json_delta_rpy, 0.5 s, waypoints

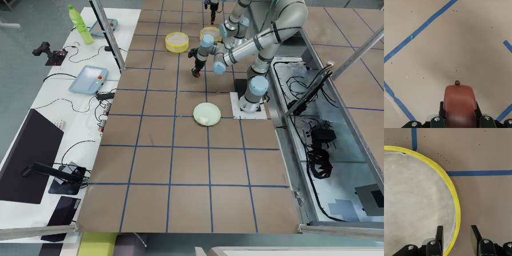R 241 -559 112, 0 0 -100, 1 -100 0, 36. L 402 147 104, 17 -15 -97, -65 -76 0, 32. Camera 458 1132 1012, -3 -48 -88, -100 -1 4

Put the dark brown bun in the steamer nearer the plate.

{"right": {"position": {"x": 0.0, "y": -0.7, "z": 0.2}, "rotation": {"roll": 0.0, "pitch": -0.3, "yaw": -0.3}}, "left": {"position": {"x": 50.5, "y": -188.3, "z": 7.9}, "rotation": {"roll": 0.0, "pitch": 0.0, "yaw": 0.8}}}
